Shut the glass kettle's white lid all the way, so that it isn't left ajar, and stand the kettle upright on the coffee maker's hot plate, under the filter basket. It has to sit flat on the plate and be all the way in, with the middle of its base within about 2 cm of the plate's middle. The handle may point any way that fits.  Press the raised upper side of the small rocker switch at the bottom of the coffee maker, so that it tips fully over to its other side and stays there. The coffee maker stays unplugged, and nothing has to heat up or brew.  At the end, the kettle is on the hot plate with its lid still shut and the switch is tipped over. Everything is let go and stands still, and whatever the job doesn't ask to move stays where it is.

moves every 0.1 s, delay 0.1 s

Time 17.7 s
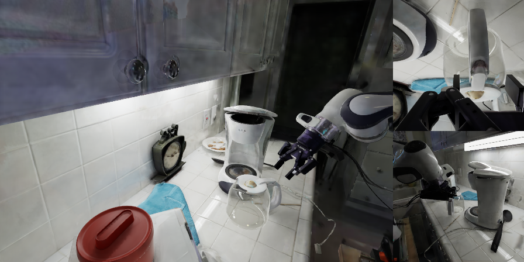C521 R579597405439578486524501403061e701516333

R514501502
R512500501
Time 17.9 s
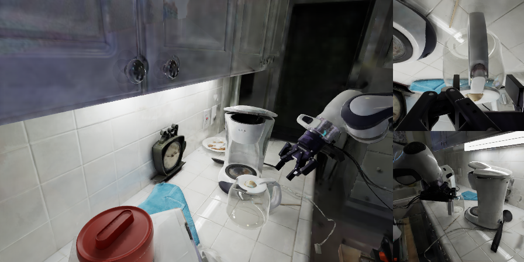C521 R580598405439578485525501403061e701516333

R510499501
R510499501
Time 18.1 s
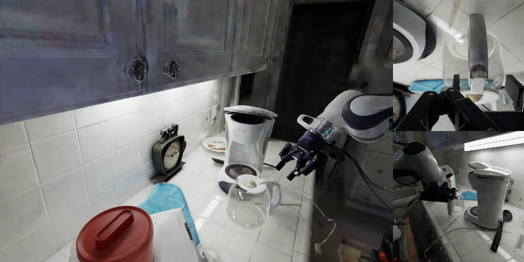C521 R580598405439578485525501403061e701516333

R510499501
R510499501
R509498502
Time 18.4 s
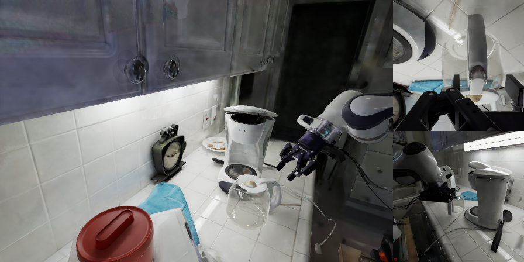C521 R581598405439578485525501403061e701517333

R506497502
R503497502
